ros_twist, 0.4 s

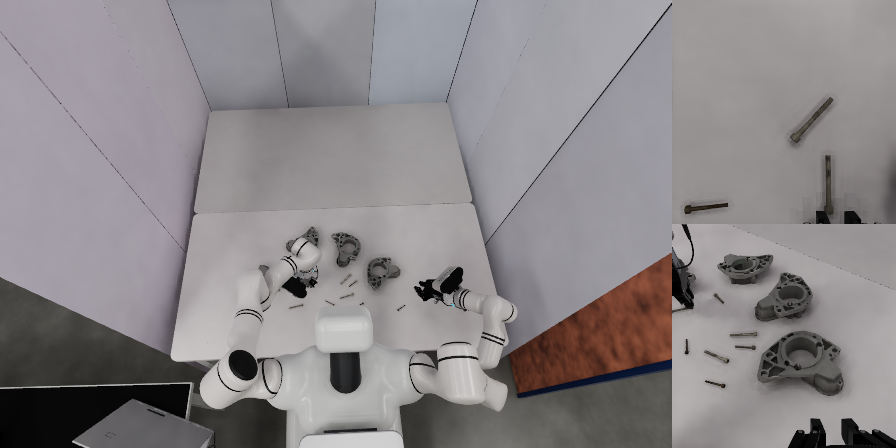R 321 -272 144, 48 47 -74, 67 -74 -4, 20. L 388 127 28, 5 7 -100, 57 82 8, 19. Camera -110 17 1386, 48 -1 -88, -3 -100 -1

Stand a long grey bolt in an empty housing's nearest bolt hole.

right_twist: {linear: {x: 0.000, y: 0.000, z: 0.000}, angular: {x: 0.00, y: 0.00, z: 0.00}}
right_gripper: {position: 0.020}
left_twist: {linear: {x: -0.003, y: 0.001, z: -0.026}, angular: {x: 0.00, y: 0.00, z: 0.00}}
left_gripper: {position: 0.020}
